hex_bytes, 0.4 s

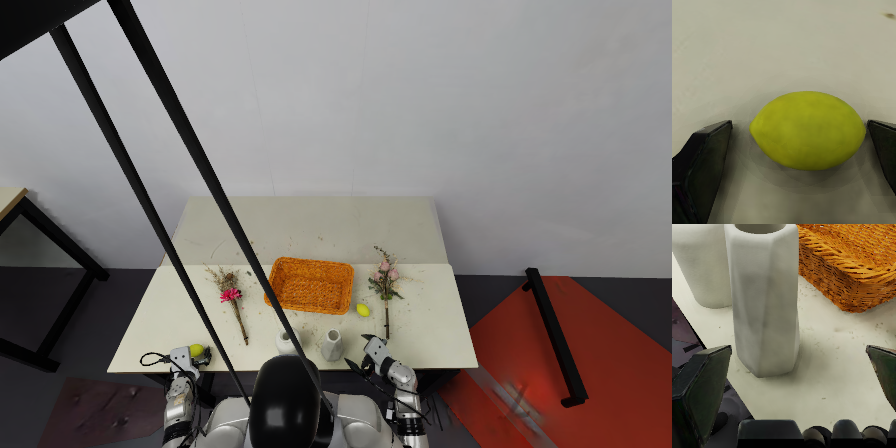R 83 914 291, -71 41 57, 61 -2 79, 82. L -426 1003 304, -19 50 85, 97 -2 23, 76. Camera 1014, 2 76 64, 100 -2 0

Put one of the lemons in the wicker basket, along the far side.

7F078A8268248438260007FB7FD80080C8037EE87C
